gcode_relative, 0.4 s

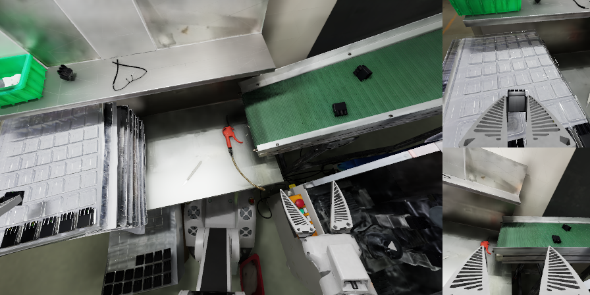R 365 -260 438, 93 1 -36, 12 -95 30, 119. L 337 612 391, 65 4 -76, 7 -100 0, 38. Camera 308 -35 890, 37 2 -93, 0 -100 -2

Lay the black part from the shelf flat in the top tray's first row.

T1 G91 G1 X0.0 Y0.0 Z0.0 A0.0 B0.0 C0.0 S119.1
T2 G91 G1 X-76.4 Y69.3 Z-30.8 A0.1 B0.0 C6.1 S30.9
